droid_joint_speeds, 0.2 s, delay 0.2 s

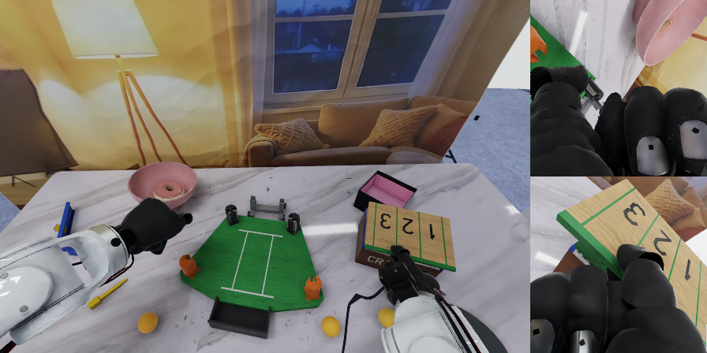R joints -111 -81 84 -120 60 4 -63, 424 -284 145, 99 -7 9, -9 4 99, 4, tips -46 -122 186, -37 -133 191, -50 -116 104, -25 -109 113, -14 -106 107. L joints 77 -26 -49 -117 74 0 -19, 465 211 171, 36 1 -93, 87 -38 32, 31, tips -23 118 209, -10 147 209, -23 116 122, -2 109 119, 11 106 111. Camera 164 -9 619, 72 1 -69, 0 -100 -2

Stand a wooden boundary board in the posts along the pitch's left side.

[-0.03, 0.06, -0.27, 0.04, -0.51, -0.39, 0.35, 1.00, 0.000, 0.000, 0.000, 0.000, 0.000, 0.000, 0.000, 0.000, 0.000, 0.000, 0.000, 0.000, 0.000, 0.000, 0.000, 0.20, 0.36, -0.31, 0.03, -0.86, 0.13, 0.17, 0.65, 0.000, 0.000, 0.000, 0.000, 0.000, 0.000, 0.000, 0.000, 0.000, 0.000, 0.000, 0.000, 0.000, 0.000, 0.000]
